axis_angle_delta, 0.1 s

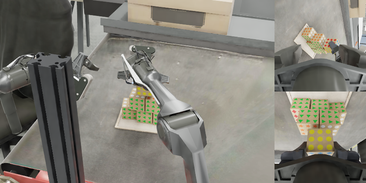R 480 -12 171, 65 8 -75, -11 99 1, 55. L 358 144 229, 75 -34 -57, 46 -37 81, 85. Camera -548 -284 913, 77 23 -59, 28 -96 0

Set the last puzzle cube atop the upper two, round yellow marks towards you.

right position: 0.8 -0.7 1.5; rotation: -0.10 -0.99 -0.12 5.6; gripper: 1.4
left position: 0.0 0.0 0.0; gripper: 8.5
